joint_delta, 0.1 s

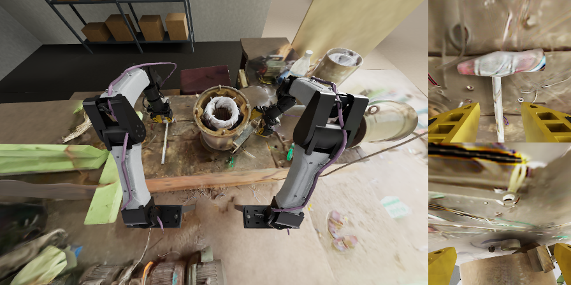R joints -11 134 108 -79 -31 66, 405 -220 57, -11 54 -83, -99 -16 3, 94. L joints 4 143 131 -88 0 0, 440 256 59, -17 -1 -99, 6 -100 0, 40. Camera 55 -16 575, 44 2 -90, 0 -100 -2

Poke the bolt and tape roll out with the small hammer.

R506510475547500503500 L504526498486502499499
